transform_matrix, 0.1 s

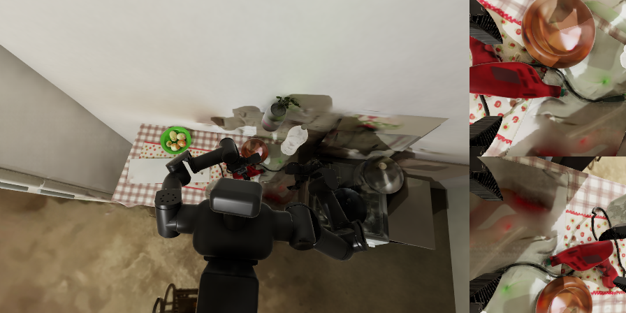R 274 -296 156, -2 35 -94, 100 4 0, 105. L 318 -47 105, 11 -24 -96, -91 -42 0, 105. Camera -3 5 1350, 31 2 -95, 8 -100 1
right matrix: -0.040 0.999 -0.019 0.274 0.937 0.044 0.345 -0.296 0.346 -0.004 -0.938 0.156; gripper: 0.105
left matrix: 0.400 -0.910 0.114 0.318 -0.876 -0.416 -0.243 -0.047 0.269 -0.003 -0.963 0.105; gripper: 0.105

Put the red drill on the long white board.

right matrix: -0.040 0.999 -0.019 0.274 0.938 0.044 0.344 -0.296 0.345 -0.004 -0.939 0.156
left matrix: 0.398 -0.911 0.111 0.316 -0.880 -0.413 -0.234 -0.044 0.259 -0.005 -0.966 0.068
